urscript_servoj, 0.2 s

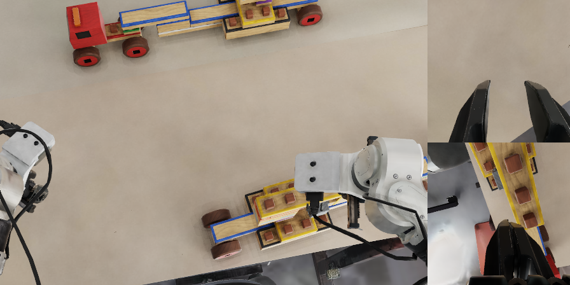R joints -157 -88 127 -25 41 53 83, 213 -192 206, 0 0 -100, 98 -17 0, 0. L joints -107 81 -98 12 -44 60 -64, 288 282 123, 13 -11 -99, -65 -76 0, 30. Camera 70 17 929, 31 -3 -95, -10 -100 0
servoj([-2.7467, -1.5365, 2.2162, -0.4389, 0.7092, 0.9234, 1.4417]) # right
rq_move(255) # right
servoj([-1.8605, 1.4195, -1.7079, 0.2018, -0.7689, 1.0552, -1.1154]) # left
rq_move(159) # left

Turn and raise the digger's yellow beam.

servoj([-2.7560, -1.5387, 2.2022, -0.4914, 0.7457, 0.9813, 1.4110]) # right
rq_move(162) # left
